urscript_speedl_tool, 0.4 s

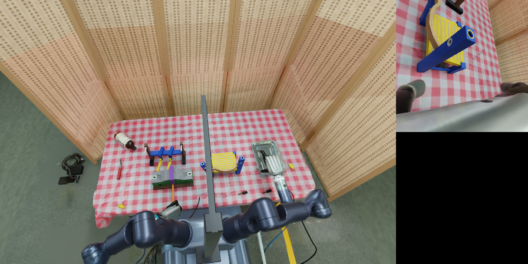R 322 1072 532, -68 55 49, -1 -67 74, 96, tips -15 68 141, -24 151 148, -30 76 98, -43 78 82, -58 81 72. L -173 1237 331, -6 76 64, 100 -1 10, 17, tips -4 93 114, 16 109 145, 17 78 90, 32 83 76, 51 85 69. Camera 1282, -2 83 56, 100 2 0

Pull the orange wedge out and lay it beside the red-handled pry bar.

speedl(in_tool([0.000, 0.000, 0.000, 0.00, 0.00, 0.00]), a=5) # right
rq_move(0) # right
set_thumb([0.000, 0.000, 0.000]) # right
set_index([0.000, 0.000, 0.000]) # right
set_middle([0.000, 0.000, 0.000]) # right
set_ring([0.000, 0.000, 0.000]) # right
set_little([0.000, 0.000, 0.000]) # right
speedl(in_tool([-0.018, 0.001, -0.016, 0.00, 0.00, 0.00]), a=5) # left
rq_move(255) # left
set_thumb([0.000, 0.000, 0.000]) # left
set_index([0.000, 0.000, 0.000]) # left
set_middle([0.000, 0.000, 0.000]) # left
set_ring([0.000, 0.000, 0.000]) # left
set_little([0.000, 0.000, 0.000]) # left
